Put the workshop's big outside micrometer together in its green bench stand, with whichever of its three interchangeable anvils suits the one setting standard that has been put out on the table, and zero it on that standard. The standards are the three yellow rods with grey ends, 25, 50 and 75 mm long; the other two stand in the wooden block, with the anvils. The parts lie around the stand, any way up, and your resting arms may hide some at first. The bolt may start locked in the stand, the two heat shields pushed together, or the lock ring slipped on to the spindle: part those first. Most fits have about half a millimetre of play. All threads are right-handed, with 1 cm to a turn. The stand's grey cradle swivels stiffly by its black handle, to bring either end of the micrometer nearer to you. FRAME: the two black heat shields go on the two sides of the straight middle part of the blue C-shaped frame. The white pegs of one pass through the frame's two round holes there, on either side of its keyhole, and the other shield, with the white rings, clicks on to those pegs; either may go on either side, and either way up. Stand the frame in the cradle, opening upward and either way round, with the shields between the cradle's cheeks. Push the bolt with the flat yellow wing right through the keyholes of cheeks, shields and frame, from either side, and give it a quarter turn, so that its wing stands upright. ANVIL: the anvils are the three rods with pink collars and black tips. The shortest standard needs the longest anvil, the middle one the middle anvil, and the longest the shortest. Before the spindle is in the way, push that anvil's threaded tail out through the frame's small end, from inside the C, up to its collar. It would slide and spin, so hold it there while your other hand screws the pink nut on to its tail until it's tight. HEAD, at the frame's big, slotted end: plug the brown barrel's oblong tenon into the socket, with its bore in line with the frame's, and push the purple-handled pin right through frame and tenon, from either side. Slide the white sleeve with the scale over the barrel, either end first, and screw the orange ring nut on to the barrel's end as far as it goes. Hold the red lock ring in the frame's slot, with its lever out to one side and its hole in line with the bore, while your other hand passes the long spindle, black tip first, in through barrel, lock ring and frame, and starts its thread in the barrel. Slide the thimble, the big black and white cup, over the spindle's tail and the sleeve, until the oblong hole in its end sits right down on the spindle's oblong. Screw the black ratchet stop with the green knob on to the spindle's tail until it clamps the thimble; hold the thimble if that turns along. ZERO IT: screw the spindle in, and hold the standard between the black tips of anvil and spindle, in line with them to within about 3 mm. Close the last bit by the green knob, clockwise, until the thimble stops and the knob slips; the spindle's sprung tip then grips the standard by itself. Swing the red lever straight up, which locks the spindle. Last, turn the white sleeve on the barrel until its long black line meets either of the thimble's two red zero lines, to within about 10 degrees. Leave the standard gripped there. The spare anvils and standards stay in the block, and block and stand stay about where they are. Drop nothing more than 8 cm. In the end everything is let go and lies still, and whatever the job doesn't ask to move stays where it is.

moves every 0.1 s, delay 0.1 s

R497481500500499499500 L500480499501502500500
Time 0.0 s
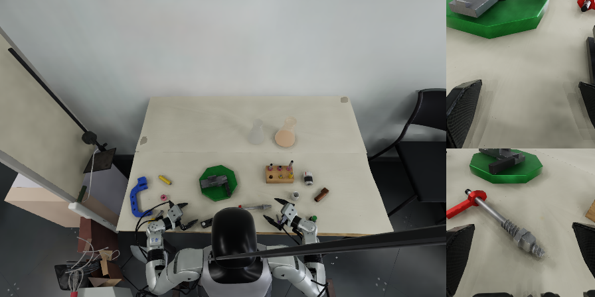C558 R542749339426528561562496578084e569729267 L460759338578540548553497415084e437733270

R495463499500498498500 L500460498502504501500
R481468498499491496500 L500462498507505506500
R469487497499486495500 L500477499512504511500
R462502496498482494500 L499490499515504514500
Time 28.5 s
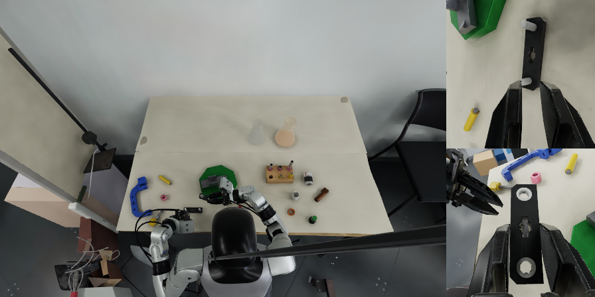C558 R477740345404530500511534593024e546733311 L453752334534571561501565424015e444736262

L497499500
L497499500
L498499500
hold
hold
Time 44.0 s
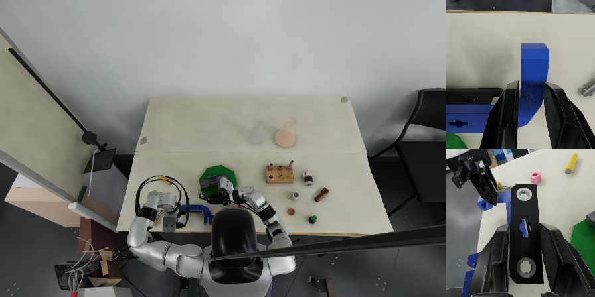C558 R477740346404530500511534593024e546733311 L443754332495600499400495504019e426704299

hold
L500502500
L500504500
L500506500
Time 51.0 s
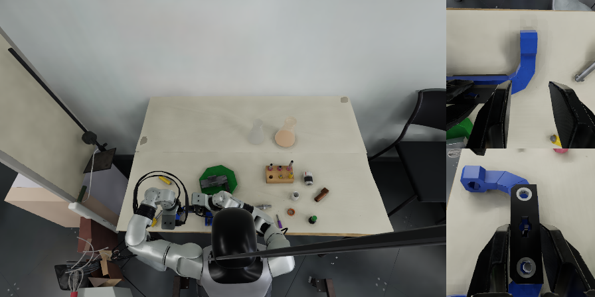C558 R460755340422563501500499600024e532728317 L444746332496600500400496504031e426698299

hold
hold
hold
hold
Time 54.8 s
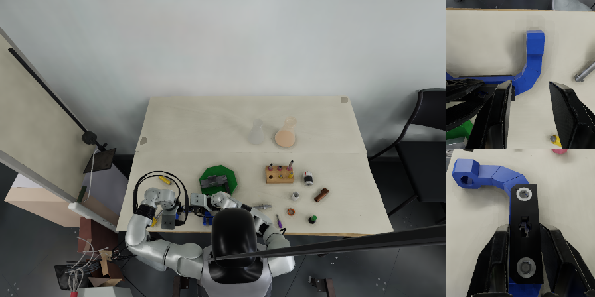C558 R458757341421561502500497600024e530728316 L444746332496600500400496504031e426698299

R504506500499501497490
R504506500499501497490
R504506500498501497490
R504505501498501498490
R504506500498501498490
R504505500
R503506500
R502507500499501497490
R501507500498501497490
R501508500498501497490
R502507500498501498490
R503507500
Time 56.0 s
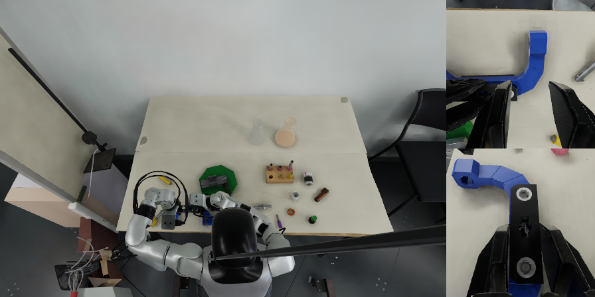C558 R457757341421561502500497600024e530728316 L444746332496600500400496504031e426698299

R504507500499501497490
R504507500498501497490
R504507500498501497490
R504507500498501497490
R504507500499501497490
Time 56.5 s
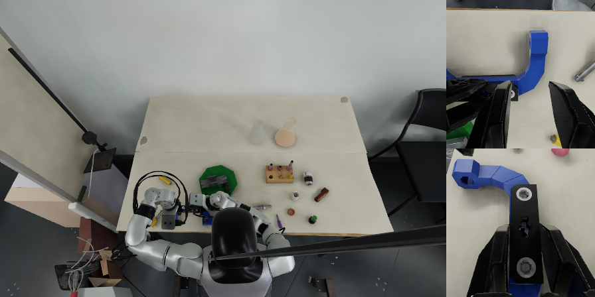C558 R457757341421561501499497600024e529728316 L444746332496600500400496504031e426698299

R504507500499501497490
R504507500498501498490
R504507501498502498490
R504507500498502497490
R504507500498501497490
R505508500498501497490
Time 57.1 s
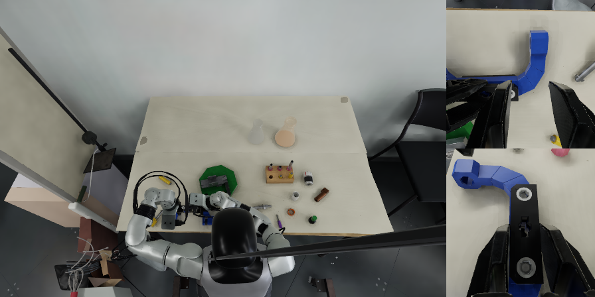C558 R457757341421561501499497600024e529728316 L444746332496600500400496504031e426698299

R505509500498502496490
R506510500498502495490
R507512501497502494490
R508513501497503494490
R508513502497503494490
R508512502497503495490
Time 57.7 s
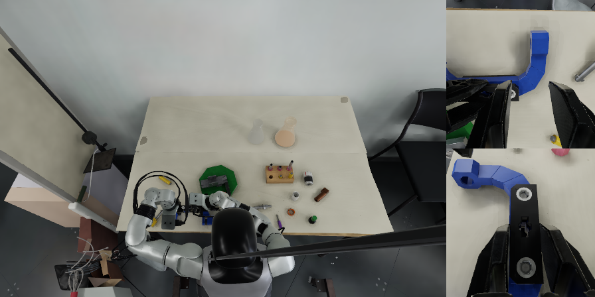C558 R456757342421562501500498600024e529728317 L444746332496600500400496504031e426698299

R508512501497503495490
R508512501498503495490
R508512501498503495490
R508512501498503495490
R509512502498503495490
R509512501498503495490
R508512501497503495490
R508512501497503495490
R508512501497503495490
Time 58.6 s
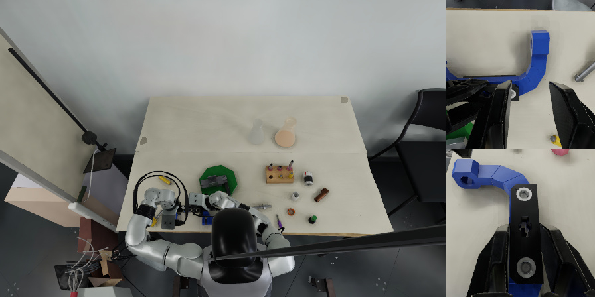C558 R456757342422562501500498600024e529728317 L444746332496600500400496504031e426698299

R508512501498503495490
R508512501498503495490
R506508501498502496490
R504504501499501497490
R503501501499501498490
R501498501500501499490
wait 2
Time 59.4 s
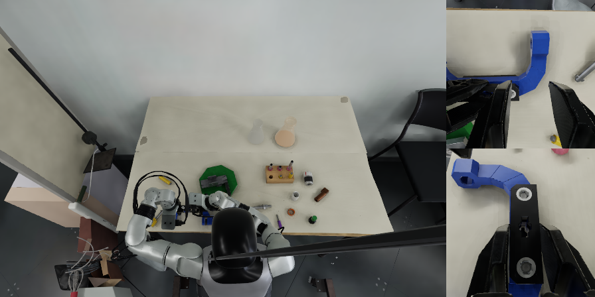C558 R456757341422563501500498600024e529727317 L444746332496600500400496504032e426698299

R501500501500500500514
R501500501500500500508
R501500501499500499505
R499498500
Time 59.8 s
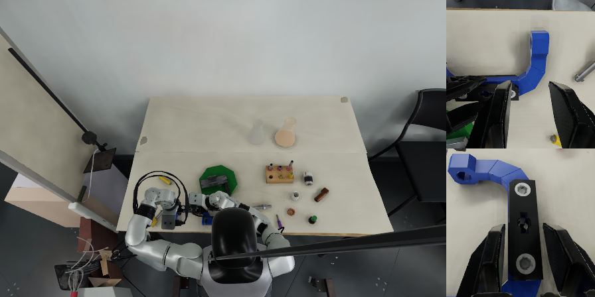C558 R457758342423564502501499600032e529727317 L444746332496600500400496504032e426698299

R498498500
R497496500
R497494500
R498493500
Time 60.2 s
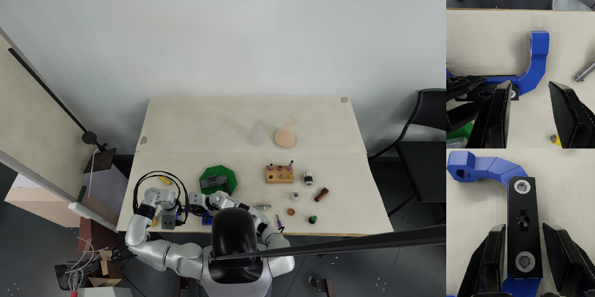C558 R457758342424565502501499600031e529727317 L444746332496600500400496504032e426698299

R499495499
R499496499
R499498500
hold
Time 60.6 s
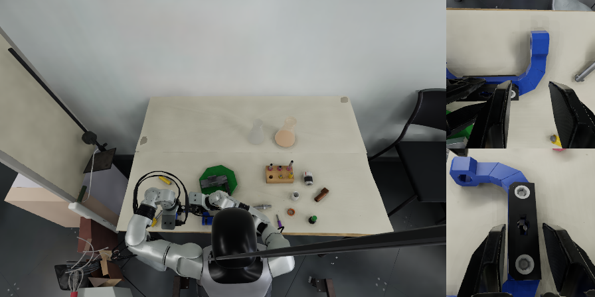C558 R457757342424564502501499600031e528727317 L444746332496600500400496504032e426698299

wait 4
R500499498
R501498497
R500498497
R501499498
R502501499
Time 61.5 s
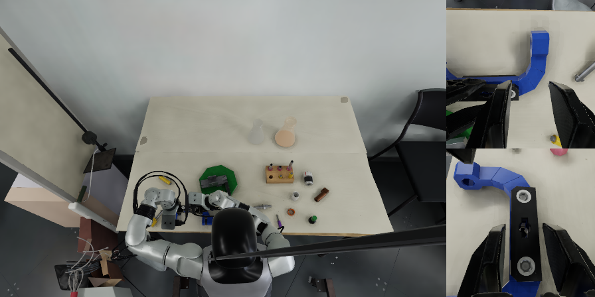C558 R457756341423564502501498600031e528727317 L444746332496600499400496504032e426698299

hold
R501502500500500500469
R501502500500500500469
R501502500500500500478
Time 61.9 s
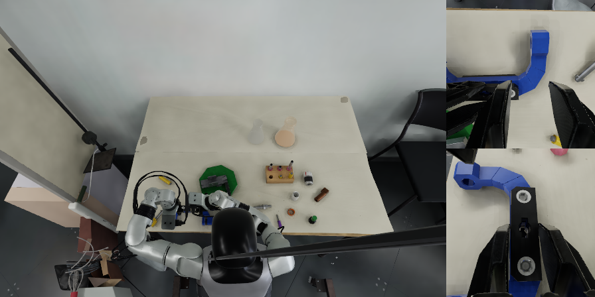C558 R457756341423564502501498600023e529727317 L444746332496600499400496504032e426698299

R501502500500500500478
R501501500500500500478
hold
hold
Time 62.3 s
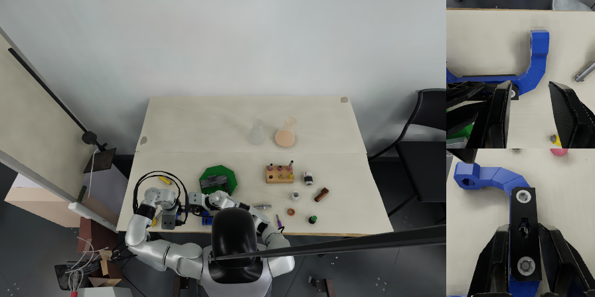C558 R457756341423564502501498600023e529727317 L444746332496600499400496504032e426698299

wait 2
R502503500501501498490
R503506500502501497490
R504508500502501496490
R504510500502502495490
R504508501501502496490
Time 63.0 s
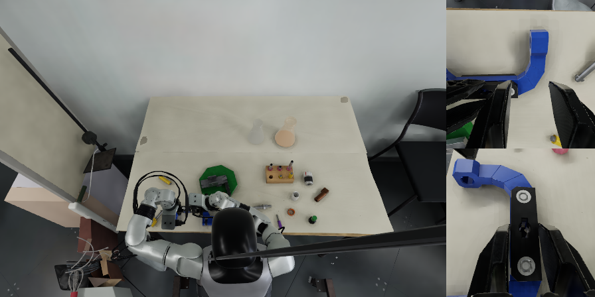C558 R457756341423564503501496600023e529727317 L444746332496600499400496504032e426698299

R504507500500501497490
R504507500499501497490
R504507500500501497490
R504507501500502497490
R504507500499501497490
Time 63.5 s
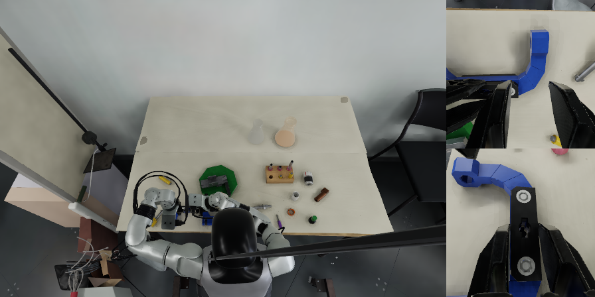C558 R457756341424564504501495600023e529728317 L444746332496600499400496504032e426698299

R504506501499501497490
R504506501499501497490
R504506501499501497490
R503505501499502498490
R503505501
R503505501
R504506500499501497490
R502503500500501499490
R500499500500500501490
R500499500500500501514
R500500500500500500514
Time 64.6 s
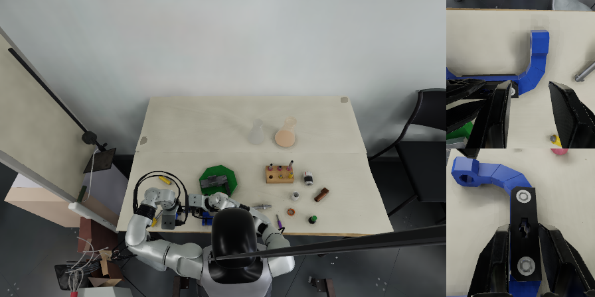C558 R457757341424564505501494600024e529728317 L444746332496600499400496504032e426698299

R500500500500500500511
R496494501
R496494502
R496494501
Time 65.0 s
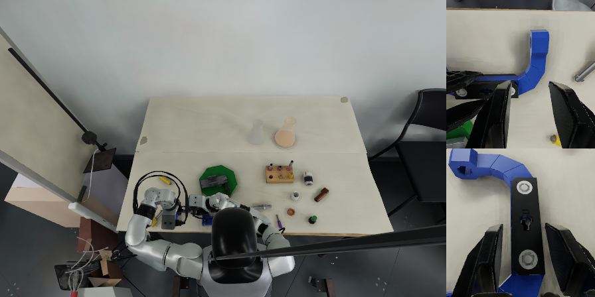C558 R458758341425566504502496600036e529728316 L444746332496600499400496504032e426698299

R496493501
R497494501
R497495501
R498497500
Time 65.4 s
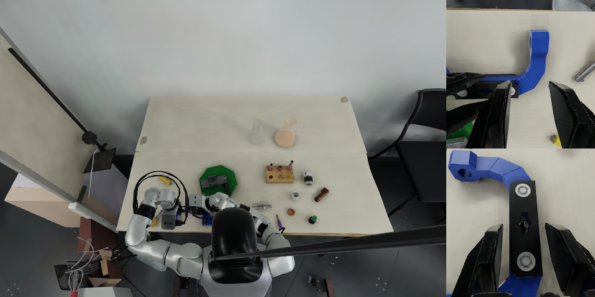C558 R458758341424565505502495600036e529728317 L444746332496600499400496504032e426698299

hold
hold
hold
R515483499
R531466498500502500500
